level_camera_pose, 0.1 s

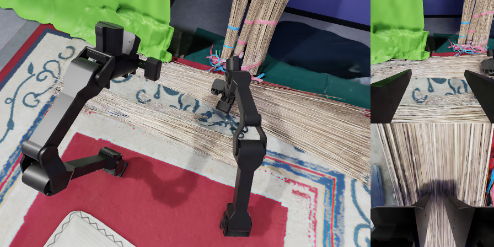R 214 757 425, 15 95 26, 45 -31 84, 20. L -138 493 421, 32 62 71, 92 -2 -40, 86. Camera 795, 0 93 36, 100 0 0
R554689356515595526545469584020 L465623355532562571592498460086

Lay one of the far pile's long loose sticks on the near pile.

R554689356515595526545469584000
